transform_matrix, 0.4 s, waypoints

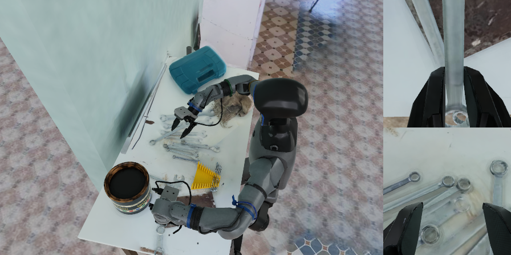R 345 -84 68, 44 65 -62, 85 -53 4, 50. L 289 270 68, 10 -18 -98, -99 5 -11, 14. Camera 121 562 980, 15 -59 -79, -97 -24 0
right matrix: 0.298 0.850 0.435 0.345 0.546 -0.526 0.652 -0.084 0.783 0.043 -0.621 0.068; gripper: 0.050
left matrix: -0.067 -0.993 0.097 0.289 -0.982 0.048 -0.181 0.270 0.175 -0.107 -0.979 0.068; gripper: 0.014

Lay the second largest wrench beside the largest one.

right matrix: 0.395 0.733 0.553 0.366 0.427 -0.680 0.596 -0.151 0.813 0.001 -0.582 0.066
left matrix: -0.067 -0.993 0.097 0.289 -0.982 0.048 -0.181 0.271 0.175 -0.107 -0.979 0.068; gripper: 0.000
